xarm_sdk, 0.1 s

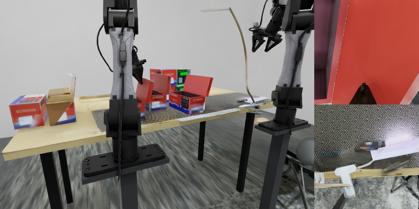R 276 -484 302, 46 -1 -89, -1 -100 1, 94. L 370 154 154, -4 -33 -94, 22 -92 31, 0. Camera -389 383 254, 89 -37 -26, -38 -92 0
right.set_servo_cartesian([275.7, -484.2, 301.5, 179.7, -27.2, -0.3])
right.set_gripper_position(850)
left.set_servo_cartesian([369.6, 153.5, 154.3, 161.6, 6.3, 11.0])
left.set_gripper_position(0)

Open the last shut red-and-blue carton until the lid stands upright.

right.set_servo_cartesian([275.5, -484.0, 301.6, 179.7, -27.2, -0.3])
left.set_servo_cartesian([370.6, 154.0, 157.9, 161.0, 5.2, 11.0])
